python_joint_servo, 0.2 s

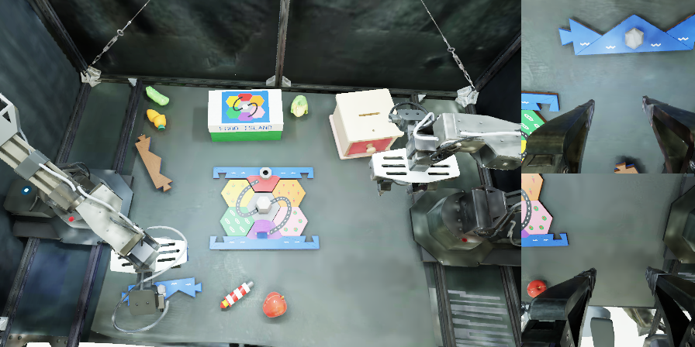R joints -4 -27 25 0 91 85, 3 -249 234, 0 0 -100, 5 -100 0, 50. L joints -33 -10 40 0 58 47, -141 240 87, -1 -2 -100, -17 99 -1, 48. Camera -271 19 890, 41 1 -91, 5 -100 1
right.servo_j([-0.062, -0.465, 0.440, 0.008, 1.581, 1.485])
right.gripper.move(0.050)
left.servo_j([-0.573, -0.179, 0.695, -0.009, 1.017, 0.817])
left.gripper.move(0.048)

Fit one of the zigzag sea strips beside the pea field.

right.gripper.move(0.051)
left.servo_j([-0.647, -0.132, 0.671, -0.010, 1.014, 0.744])
left.gripper.move(0.049)
